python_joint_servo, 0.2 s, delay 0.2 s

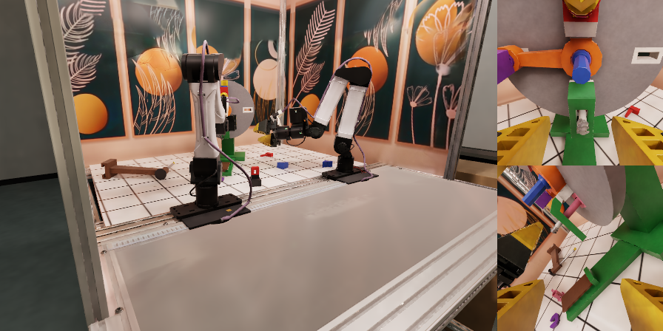R joints 42 80 12 62 1 42, 277 -71 147, 77 63 -12, 42 -63 -65, 69. L joints -36 86 30 54 -2 -1, 349 57 205, 83 -56 -4, -56 -83 2, 55. Camera -667 608 328, 80 -54 -26, -55 -83 0
right.servo_j([0.734, 1.401, 0.209, 1.079, 0.018, 0.730])
right.gripper.move(0.069)
left.servo_j([-0.633, 1.503, 0.518, 0.946, -0.035, -0.025])
left.gripper.move(0.055)

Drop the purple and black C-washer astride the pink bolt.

right.gripper.move(0.070)
left.servo_j([-0.630, 1.286, 0.614, 0.168, -0.023, -0.020])
left.gripper.move(0.049)
